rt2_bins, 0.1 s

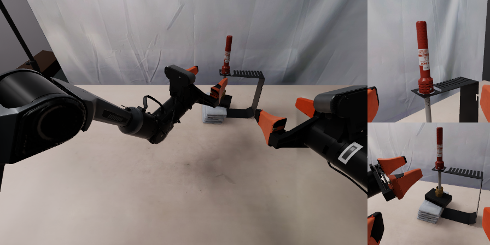R 264 -212 247, 93 30 -21, 31 -95 0, 99. L 459 -85 208, 71 -67 21, -69 -72 2, 99. Camera -15 -9 493, 71 -1 -71, -1 -100 0

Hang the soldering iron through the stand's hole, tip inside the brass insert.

0 128 128 128 128 128 128 0 128 128 128 128 128 128 0
